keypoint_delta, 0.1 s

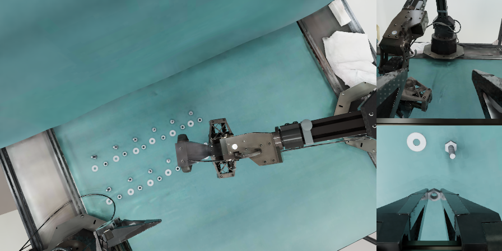R 91 713 9, 2 100 1, -14 -1 99, 11. L -45 453 -161, 89 -3 45, 45 -1 -89, 62. Camera 760, 0 99 11, 100 0 0

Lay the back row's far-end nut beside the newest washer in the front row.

R495514489496499509501500488 L500500500500500500500500500
